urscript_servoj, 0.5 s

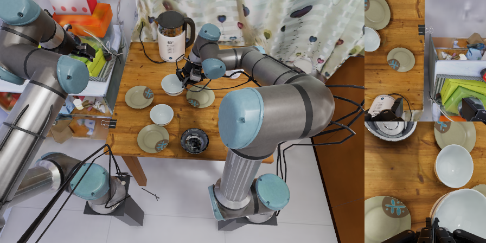R joints 102 -79 107 -122 -74 12, 488 9 158, 0 29 -96, 0 96 29, 4. L joints 73 -126 113 -102 -81 -15, 373 378 414, 45 4 -89, -2 100 3, 87. Camera -198 -11 981, 51 2 -86, 5 -100 1
servoj([1.7762, -1.3746, 1.8724, -2.1292, -1.2889, 0.2180]) # right
rq_move(242) # right
servoj([1.2768, -2.1941, 1.9696, -1.7849, -1.4081, -0.2670]) # left
rq_move(0) # left

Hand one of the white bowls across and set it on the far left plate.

servoj([1.7727, -1.3744, 1.8750, -2.1311, -1.2892, 0.2146]) # right
rq_move(254) # right
servoj([1.2607, -2.1237, 1.9671, -1.8244, -1.4554, -0.2853]) # left
